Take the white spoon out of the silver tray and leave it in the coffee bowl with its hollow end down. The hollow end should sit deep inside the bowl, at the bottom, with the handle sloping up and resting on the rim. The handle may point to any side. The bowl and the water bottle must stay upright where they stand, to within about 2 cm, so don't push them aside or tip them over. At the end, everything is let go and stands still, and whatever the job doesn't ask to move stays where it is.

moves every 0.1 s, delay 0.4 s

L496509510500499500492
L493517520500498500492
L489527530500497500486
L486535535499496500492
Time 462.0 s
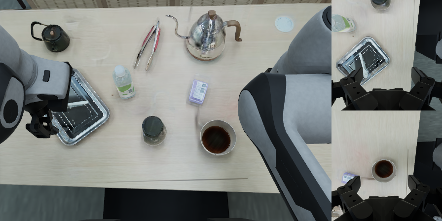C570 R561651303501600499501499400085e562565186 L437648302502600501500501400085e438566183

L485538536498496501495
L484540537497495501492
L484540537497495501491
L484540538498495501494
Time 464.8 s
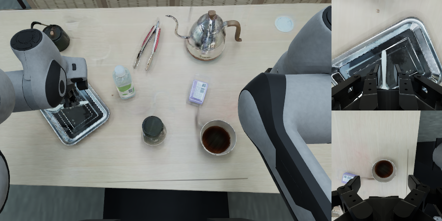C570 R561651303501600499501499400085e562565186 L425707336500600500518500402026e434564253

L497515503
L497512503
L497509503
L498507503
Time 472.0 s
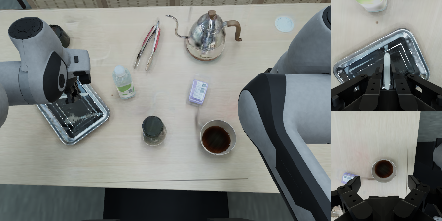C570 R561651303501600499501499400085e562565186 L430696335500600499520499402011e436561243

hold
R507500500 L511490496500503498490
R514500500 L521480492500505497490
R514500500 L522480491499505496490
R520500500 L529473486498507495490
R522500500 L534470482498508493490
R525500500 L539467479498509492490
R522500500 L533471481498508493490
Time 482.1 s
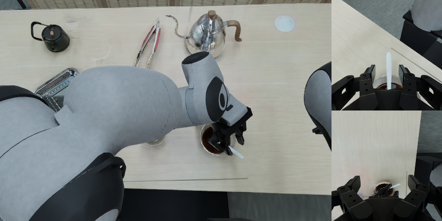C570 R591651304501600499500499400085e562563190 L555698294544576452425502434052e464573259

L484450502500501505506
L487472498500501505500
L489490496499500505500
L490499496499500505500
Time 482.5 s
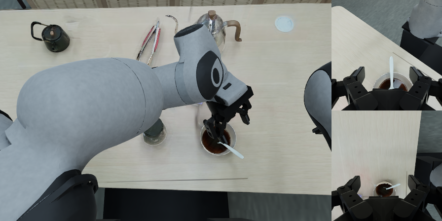C570 R591651304501600499500499400085e562563190 L551677300546575452425504435085e459568253

L490501496499500505500
L490501496499501505500
L491500497499501504500
L494499498500500503500
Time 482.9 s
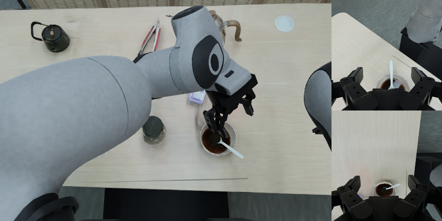C570 R591651304501600499500499400085e562563190 L551670301546575452425505435085e456565249

L497498499
L499498499
L500497499
L500498498
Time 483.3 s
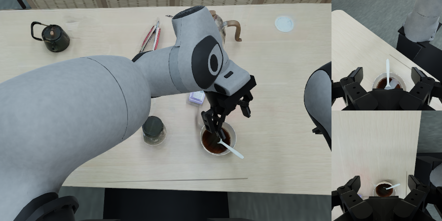C570 R591651304501600499500499400085e562563190 L548671300543576451424501435085e456565249

hold
hold
hold
hold
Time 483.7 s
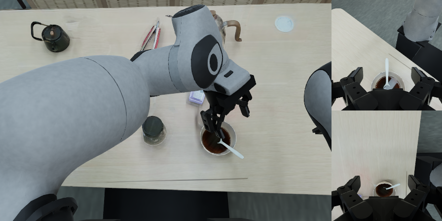C570 R591651304501600499500499400085e562563190 L548670300542577452424500435085e456565248

hold
hold
hold
hold
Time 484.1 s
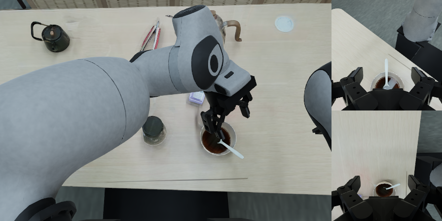C570 R591651304501600499500499400085e562563190 L548670300542577451424500435085e456565248

hold
hold
hold
hold
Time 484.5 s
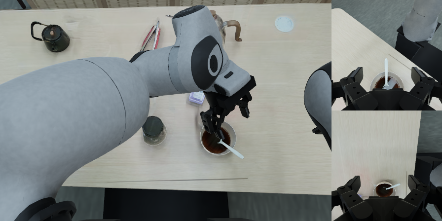C570 R591651304501600499500499400085e562563190 L548670300542577451424500435085e456565248

hold
hold
hold
hold
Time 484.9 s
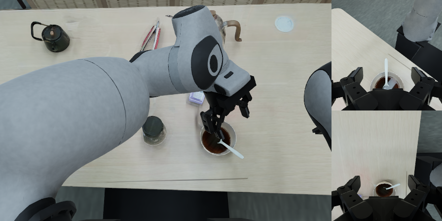C570 R591651304501600499500499400085e562563190 L548670300542577451424500435085e456565248

hold
hold
hold
hold
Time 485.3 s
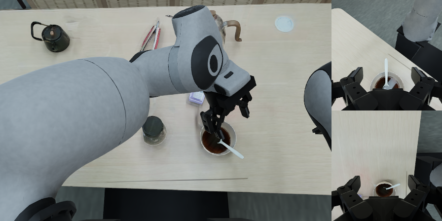C570 R591651304501600499500499400085e562563190 L548670300542577451424500435085e456565248

done
